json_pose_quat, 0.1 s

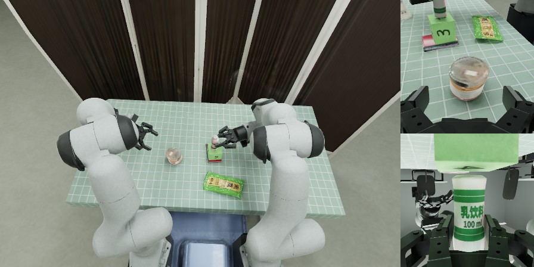R 479 -40 152, -33 93 -13, -94 -34 0, 35. L 471 291 131, -21 -84 -50, -97 24 1, 85. Camera -126 46 1135, 55 0 -83, 4 -100 2
{"right": {"position": [0.479, -0.040, 0.152], "rotation": [0.378, -0.615, 0.434, 0.539], "gripper": 0.035}, "left": {"position": [0.471, 0.291, 0.131], "rotation": [0.396, 0.536, -0.680, 0.307], "gripper": 0.085}}

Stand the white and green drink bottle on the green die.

{"right": {"position": [0.475, -0.042, 0.153], "rotation": [0.373, -0.619, 0.433, 0.539], "gripper": 0.000}}
